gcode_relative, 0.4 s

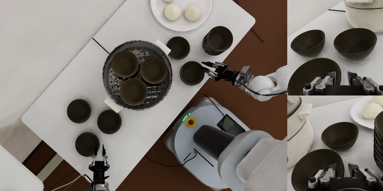R 420 -195 74, 80 15 -58, 3 -98 -22, 27. L 513 425 60, 61 -54 -57, -75 -62 -22, 27. Camera 482 159 1201, 4 -5 -100, -73 -68 0

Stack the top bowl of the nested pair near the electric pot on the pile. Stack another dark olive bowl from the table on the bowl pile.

T1 G91 G1 X4.8 Y1.0 Z-3.7 A0.2 B-0.2 C-0.1 S0.0
T2 G91 G1 X3.1 Y-2.1 Z-3.4 A-0.1 B0.1 C-0.2 S0.0
